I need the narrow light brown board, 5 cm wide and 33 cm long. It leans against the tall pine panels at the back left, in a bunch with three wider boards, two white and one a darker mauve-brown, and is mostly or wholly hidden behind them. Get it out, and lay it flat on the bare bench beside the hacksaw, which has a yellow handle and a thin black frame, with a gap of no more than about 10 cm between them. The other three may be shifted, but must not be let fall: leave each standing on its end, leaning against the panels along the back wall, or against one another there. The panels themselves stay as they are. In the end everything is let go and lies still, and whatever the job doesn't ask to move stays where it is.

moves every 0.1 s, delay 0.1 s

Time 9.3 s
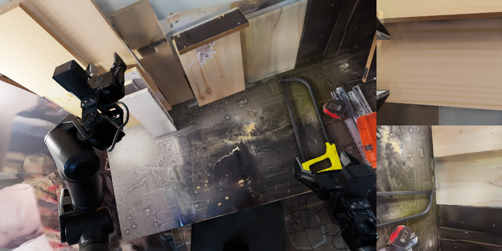C573 R557661267490557581599499513107e571657154 L418616328475527593596499527067e401641215

L501526496498500500500
L501516497
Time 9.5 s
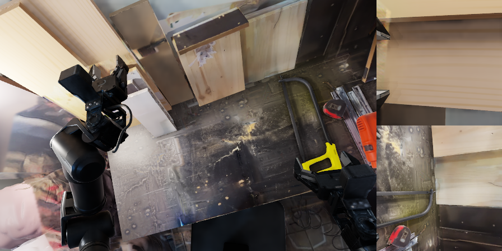C573 R557661267490557581599499513107e571657154 L418622328475528593596500527067e401642213

L500511500
L500511502
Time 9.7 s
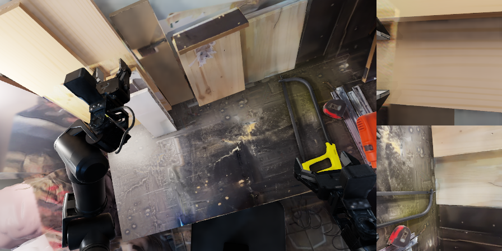C573 R557661267490557581599499513107e571657154 L418623328475528593596500526067e401642212

L499513502
L499511502
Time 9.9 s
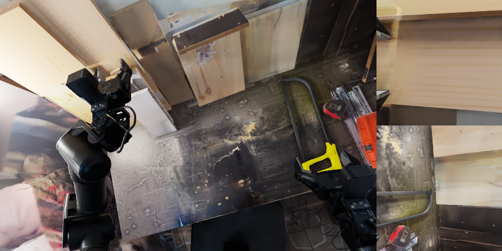C573 R557661267490557581599499513107e571657154 L418625328475528593596500526067e401643211

L499508501
L499507502
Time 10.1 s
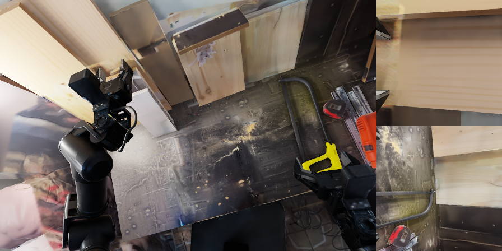C573 R557661267490557581599499513107e571657154 L418626329475528593596500526067e401643211

L499508503
L499509503
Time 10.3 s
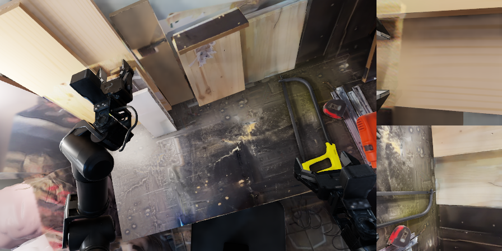C573 R557661267490557581599499513107e571657154 L417627330475528593596500526067e401643211

L499508502
L500505500
